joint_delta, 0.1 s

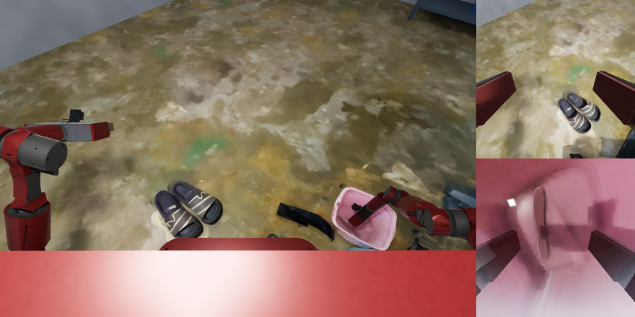R joints 139 -69 -99 13 32 40 -71, 457 -559 73, 0 0 -100, 58 -81 0, 82. L joints -100 -84 110 -137 10 100 -18, 563 441 607, 74 4 -68, 4 -100 -3, 92. Torso joints 231. Base. Camera 95 1 1128, 56 0 -83, 0 -100 0

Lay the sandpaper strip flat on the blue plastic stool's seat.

R500500501500500500500509 L486500502494496520499499 T490 B500500500
